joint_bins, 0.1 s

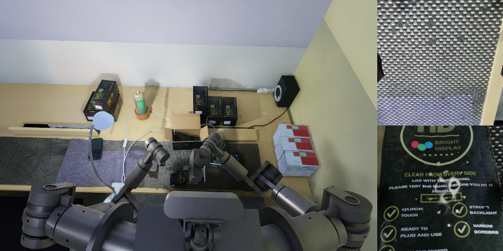R joints 143 -95 -129 -63 33 103 -33, 366 19 80, 0 23 -97, 100 0 0, 89. L joints 56 104 -63 -88 0 129 43, 386 207 99, 0 0 -100, -100 -1 0, 86. Camera -147 34 1313, 57 0 -82, 2 -100 2

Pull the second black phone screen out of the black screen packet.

128 128 128 128 128 128 128 205 128 130 130 130 128 126 126 222
